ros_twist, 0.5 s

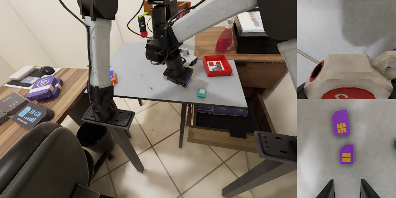R 221 45 31, 33 -17 -93, -43 -90 1, 29. L 300 148 105, -19 -5 -98, -5 -100 6, 72. Camera -241 4 438, 62 29 -73, 28 -95 -14

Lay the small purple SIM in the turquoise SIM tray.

right_twist: {linear: {x: -0.005, y: 0.000, z: -0.011}, angular: {x: -0.03, y: -0.02, z: 0.01}}
right_gripper: {position: 0.028}
left_twist: {linear: {x: 0.000, y: 0.000, z: 0.000}, angular: {x: 0.00, y: 0.00, z: 0.00}}
left_gripper: {position: 0.031}
